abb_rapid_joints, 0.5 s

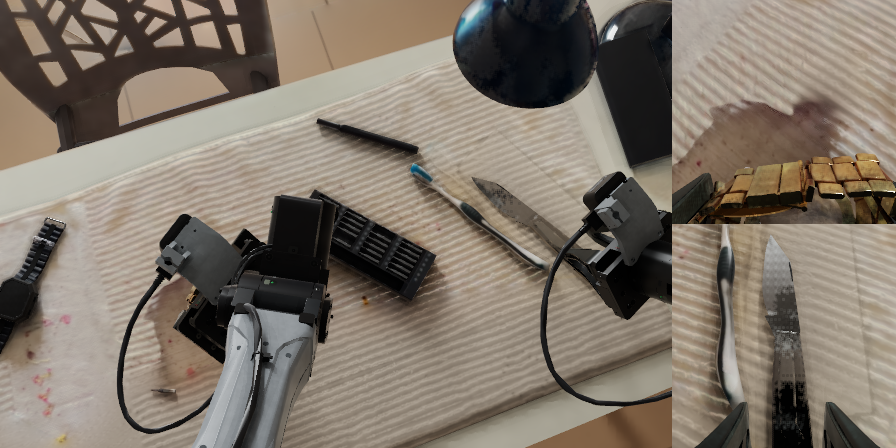R joints -24 75 27 -11 -29 -39, 285 -269 53, 61 26 -75, 39 -92 0, 38. L joints -29 109 66 -33 -37 -61, 380 135 57, 47 43 -77, 62 -79 -6, 75. Camera 159 71 824, 30 -11 -95, -35 -94 0
T_ROB_R: MoveAbsJ [-24.3,75.2,27.3,-10.9,-29.1,-38.9], vmax, fine, tool0;
T_ROB_R: g_MoveTo 38.3;
T_ROB_L: MoveAbsJ [-29.0,108.5,66.1,-32.6,-37.2,-60.9], vmax, fine, tool0;
T_ROB_L: g_MoveTo 75.5;

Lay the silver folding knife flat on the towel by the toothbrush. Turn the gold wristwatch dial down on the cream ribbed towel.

T_ROB_R: MoveAbsJ [-24.7,75.1,27.1,-11.5,-29.7,-39.5], vmax, fine, tool0;
T_ROB_R: g_MoveTo 38.0;
T_ROB_L: MoveAbsJ [-32.1,112.8,55.3,2.8,-61.2,-51.0], vmax, fine, tool0;
T_ROB_L: g_MoveTo 64.9;
